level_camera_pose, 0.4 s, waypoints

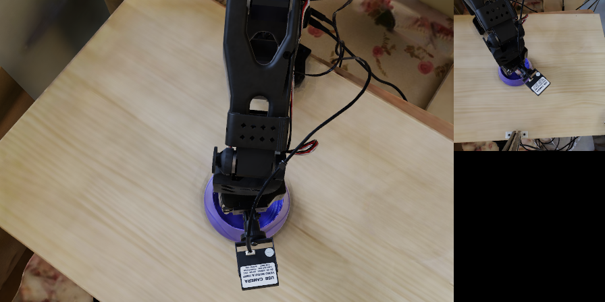R 17 568 107, 0 100 -2, 99 0 12, 25. Camera 593, 0 96 28, 100 0 0
R504642277500600498599500512025

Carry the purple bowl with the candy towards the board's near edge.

R505641277500600499599500512026
